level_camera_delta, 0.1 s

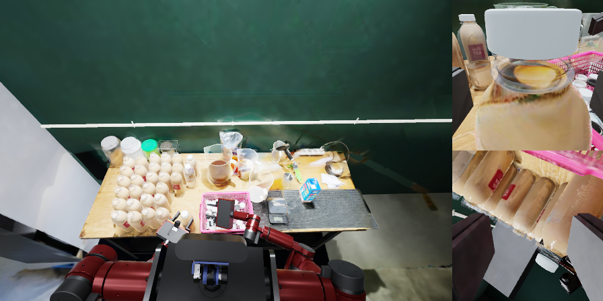R -79 1070 449, -84 42 33, -9 50 -86, 48. L -218 1083 410, 44 12 89, 90 1 -44, 78. Camera 1269, 1 77 64, 100 -1 0

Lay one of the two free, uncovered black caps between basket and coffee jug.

R545509526527496462499 L502464502505500498500
